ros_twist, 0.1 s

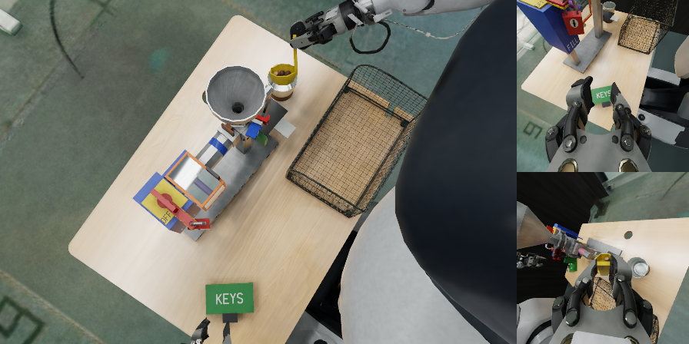R 400 -326 276, 61 65 -45, 32 -72 -61, 21. L 218 254 241, 35 -81 -47, -92 -39 0, 29. Camera 220 101 1107, 11 -17 -98, -84 -54 0

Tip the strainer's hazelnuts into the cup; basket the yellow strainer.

right_twist: {linear: {x: -0.008, y: -0.032, z: -0.143}, angular: {x: 0.14, y: 0.24, z: -0.16}}
right_gripper: {position: 0.000}
left_twist: {linear: {x: 0.000, y: 0.000, z: 0.000}, angular: {x: 0.00, y: 0.00, z: 0.00}}
left_gripper: {position: 0.030}
